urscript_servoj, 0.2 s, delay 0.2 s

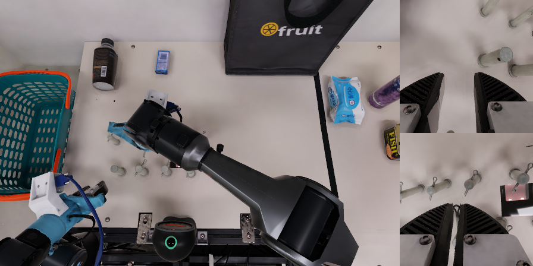R joints 56 117 -103 0 64 68, 262 119 104, 15 25 -96, -17 -95 -27, 7. L joints -24 27 -12 9 48 -45, 144 257 61, 54 -10 -84, 25 -93 27, 32. Camera 107 -24 691, 29 1 -96, 1 -100 -1
servoj([0.9716, 2.0447, -1.7922, 0.0043, 1.1126, 1.1912]) # right
rq_move(237) # right
servoj([-0.4142, 0.4705, -0.2167, 0.1592, 0.8413, -0.7876]) # left
rq_move(169) # left

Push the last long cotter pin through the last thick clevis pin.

servoj([1.0549, 2.1105, -1.9013, -0.0389, 1.1059, 1.6206]) # right
rq_move(248) # right
rq_move(167) # left
